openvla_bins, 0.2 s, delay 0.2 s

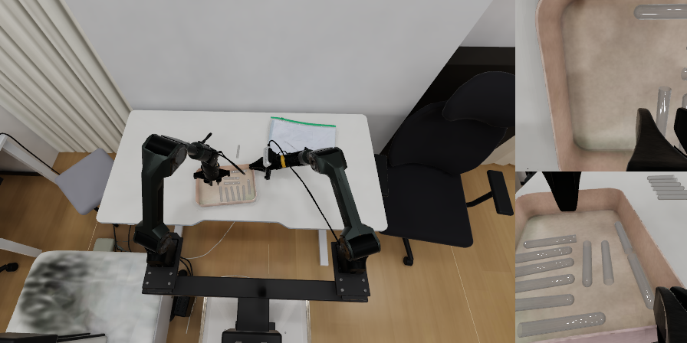R -23 -22 1202, -93 15 33, 3 -88 48, 4. L -185 46 1154, -1 49 87, 100 -8 6, 19. Camera 1106, -1 -47 -88

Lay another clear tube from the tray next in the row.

128 128 128 128 128 128 8 134 138 128 128 127 127 47
